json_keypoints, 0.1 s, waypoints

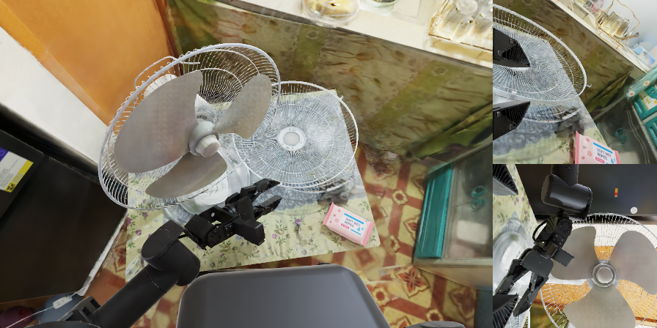R 122 -89 271, 62 78 -11, 78 -62 6, 108. L 345 -60 146, 52 -75 -40, -75 -18 -63, 44. Camera 143 21 898, 35 1 -94, 2 -100 0
{"right": {"points": [47.0, -182.0, 283.5, 71.6, -49.3, 266.6, 171.8, -128.5, 274.6]}, "left": {"points": [282.9, 30.3, 194.1, 321.2, -65.8, 125.3, 369.6, -54.1, 166.0]}}

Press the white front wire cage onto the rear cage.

{"right": {"points": [47.8, -185.6, 283.5, 71.4, -53.3, 262.6, 172.2, -131.1, 276.3]}, "left": {"points": [287.0, 22.9, 186.3, 324.2, -72.2, 115.2, 373.2, -62.2, 157.7]}}
